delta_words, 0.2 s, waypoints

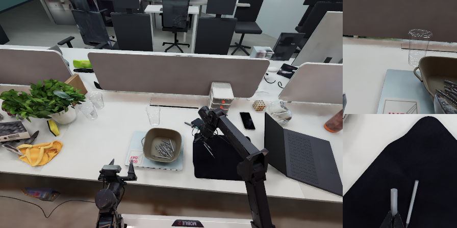R 187 768 470, -7 99 9, 81 0 59, 4. L -225 694 303, 4 4 100, 100 -7 -4, 86. Camera 859, 0 75 66, 100 -1 0

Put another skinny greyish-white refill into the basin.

R right 1 up 1 cw 1 close 4 L right 0
